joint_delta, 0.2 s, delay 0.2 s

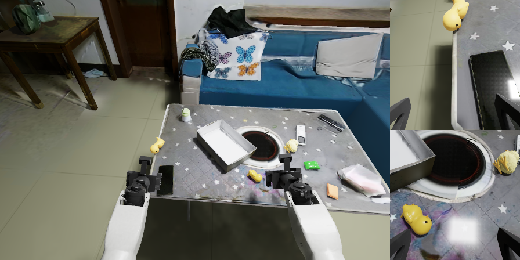R joints 5 -9 0 98 -1 -40 0, 602 -292 136, 79 -7 -61, 1 -99 13, 89. L joints -5 8 -1 -97 -1 41 0, 596 275 116, 77 7 -64, -3 -99 -15, 89. Torso joints -205. Base. Camera 158 61 856, 69 1 -72, 1 -100 0

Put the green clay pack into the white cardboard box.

L500500500500500500500501 B518509505
